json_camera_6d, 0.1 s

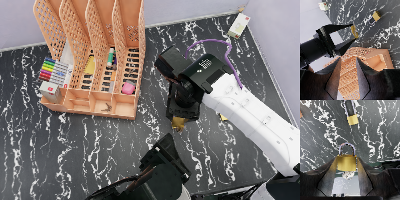R 87 52 619, -2 26 97, 99 14 -2, 37. L 44 108 515, 55 -31 78, -45 67 59, 27. Camera 753, -1 -34 -94
{"right": {"position": [0.087, 0.052, 0.619], "rotation": [0.140, -0.955, 0.260, 0.990, 0.140, -0.021], "gripper": 0.037}, "left": {"position": [0.044, 0.108, 0.515], "rotation": [0.703, 0.673, -0.230, -0.452, 0.673, 0.586], "gripper": 0.027}}

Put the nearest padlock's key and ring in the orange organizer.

{"right": {"position": [0.100, 0.059, 0.619], "rotation": [0.573, -0.747, 0.337, 0.819, 0.535, -0.206], "gripper": 0.000}, "left": {"position": [0.053, 0.103, 0.548], "rotation": [0.771, 0.598, -0.217, -0.436, 0.745, 0.504], "gripper": 0.028}}
